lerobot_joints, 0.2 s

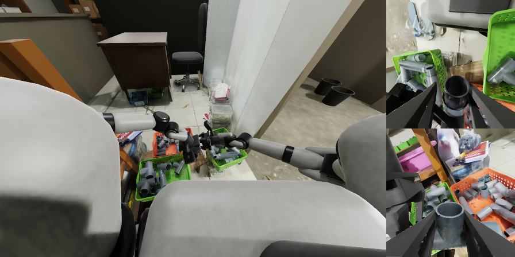R joints -25 46 -56 -104 46 4 -41, 420 52 219, 2 97 -24, 93 -11 -36, 38. L joints -56 53 -78 -110 -36 -33 -42, 353 42 211, -11 -42 -90, -15 90 -40, 44. Torso joints 200. Base. Camera 64 60 700, 69 -1 -72, 0 -100 1
{"right_j1.pos": -24.7, "right_j2.pos": 46.0, "right_j3.pos": -56.1, "right_j4.pos": -103.7, "right_j5.pos": 45.9, "right_j6.pos": 4.1, "right_j7.pos": -40.6, "right_grip.pos": 42, "left_j1.pos": -56.3, "left_j2.pos": 53.3, "left_j3.pos": -78.2, "left_j4.pos": -109.6, "left_j5.pos": -36.1, "left_j6.pos": -32.8, "left_j7.pos": -41.5, "left_grip.pos": 49, "t1.pos": 200.0, "forward.pos": 0.0, "left.pos": 0.0, "turn_left.pos": 0.0}

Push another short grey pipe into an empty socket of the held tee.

{"right_j1.pos": -24.8, "right_j2.pos": 46.2, "right_j3.pos": -56.0, "right_j4.pos": -103.6, "right_j5.pos": 46.2, "right_j6.pos": 4.3, "right_j7.pos": -40.3, "right_grip.pos": 0, "left_j1.pos": -57.4, "left_j2.pos": 53.8, "left_j3.pos": -78.3, "left_j4.pos": -109.8, "left_j5.pos": -35.6, "left_j6.pos": -33.0, "left_j7.pos": -42.3, "left_grip.pos": 49, "t1.pos": 200.0, "forward.pos": 0.0, "left.pos": 0.0, "turn_left.pos": 0.0}
